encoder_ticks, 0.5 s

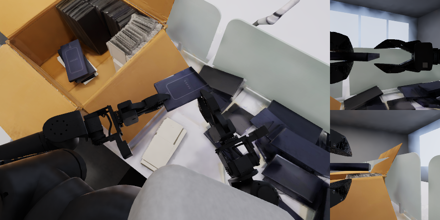R joints -23 -36 58 -112 -126 2 0, 421 123 291, 49 87 -2, -3 0 -100, 46. L joints 60 44 16 -137 -57 -4 15, 343 209 294, 87 -49 -6, -5 3 -100, 14. Camera 132 63 900, 27 20 -94, 59 -81 0
1788,1637,2703,775,620,2067,2051,46,2728,2552,2227,488,1400,1999,2216,14

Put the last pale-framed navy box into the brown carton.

1805,1601,2695,749,615,2068,2062,50,2729,2565,2259,512,1434,1980,2224,8
